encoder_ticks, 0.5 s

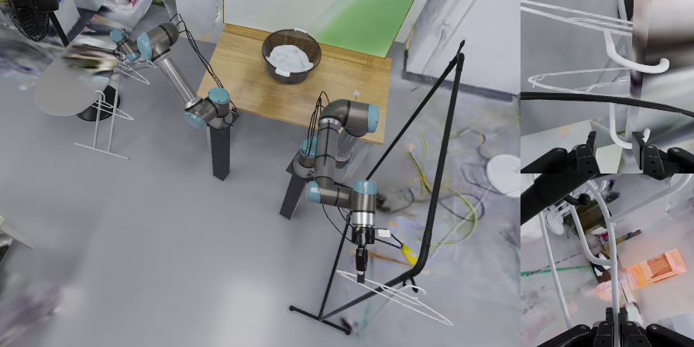R joints -69 -83 81 -160 -84 113, -619 -705 609, -84 -44 -31, -45 24 86, 8. L joints 168 -40 83 -166 -115 -303, 148 1104 20, 51 40 -76, -31 91 27, 44. Camera -1050 -474 1805, 43 18 -89, 52 -85 8
1267,1103,2972,230,1090,3330,8,3958,1593,2994,159,745,-1397,44

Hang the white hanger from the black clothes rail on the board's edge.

1261,1127,2928,252,1096,3328,0,3958,1593,2994,159,745,-1397,44
